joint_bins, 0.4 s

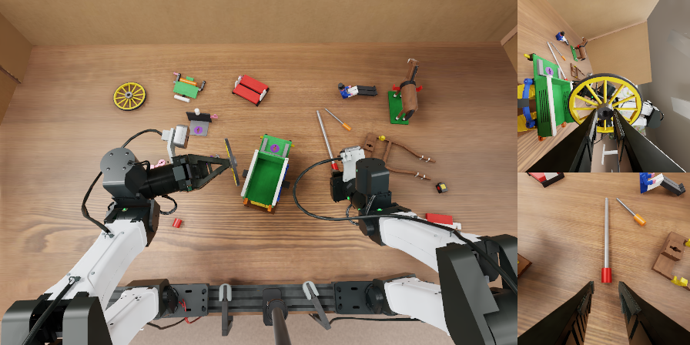R joints 11 85 18 21 -1 0, 314 -193 37, 69 13 -71, 18 -98 -1, 36. L joints 1 74 24 42 77 -66, 267 95 233, 26 -96 -3, -24 -10 97, 23. Camera 59 26 791, 32 0 -95, -2 -100 0

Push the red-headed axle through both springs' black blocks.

128 147 129 148 127 128 100 128 128 128 128 128 128 0
